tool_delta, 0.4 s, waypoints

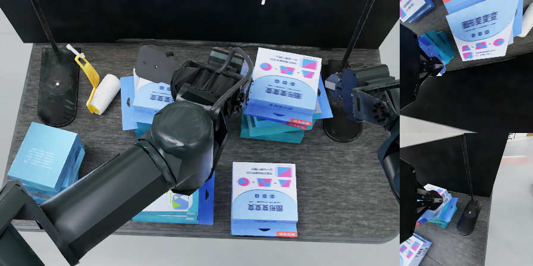R 234 739 441, -22 76 61, 15 65 -75, 0. L 69 739 473, 30 71 63, 23 -70 68, 0. Camera 907, 0 91 42, 100 0 0

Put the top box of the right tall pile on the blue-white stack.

R492510516499500499500 L490487513501500500500
